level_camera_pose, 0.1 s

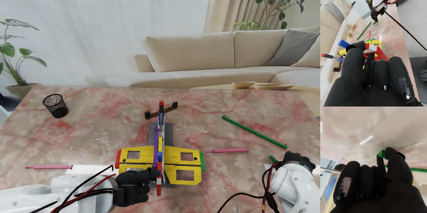R 488 666 297, -17 88 44, -94 -2 -33, 13, tips 6 -145 185, 13 -156 179, -26 -133 97, -14 -131 88, 7 -125 77. L -2 500 195, 94 -2 34, 2 100 2, 26, tips -43 131 192, -34 153 185, -41 124 94, -31 126 85, -12 122 85. Camera 689, 1 73 68, 100 -1 0
R622667324483588544406498467013t500500500i500500500m500500500r500500500l500500500 L499625299594498534502600502026t500500500i500500500m500500500r500500500l500500500

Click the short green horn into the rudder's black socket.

R622664325484588546406500467000 L499625299594498534502600502013
